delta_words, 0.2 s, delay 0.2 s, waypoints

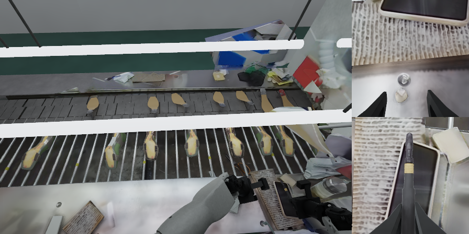R 519 828 193, -8 87 49, 99 0 16, 14. L 354 846 233, 68 73 5, 8 0 -100, 47. Base. Camera 900, 0 78 63, 100 0 0

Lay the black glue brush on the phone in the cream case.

R tipaway 0 close 14 L left 2 down 3 close 1 B499500500
